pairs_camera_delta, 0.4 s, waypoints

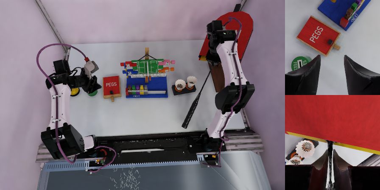R 381 -172 920, 42 9 90, 82 39 -42, 6. L -233 -60 898, 65 -19 73, 62 69 -38, 40. Camera 978, -2 -47 -88

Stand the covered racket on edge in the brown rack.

R: position x=+59 y=-20 z=+7 rotation rx=-8.4 ry=+15.7 rz=-12.7 grip=-6 | L: position x=+0 y=+0 z=+0 grip=-1
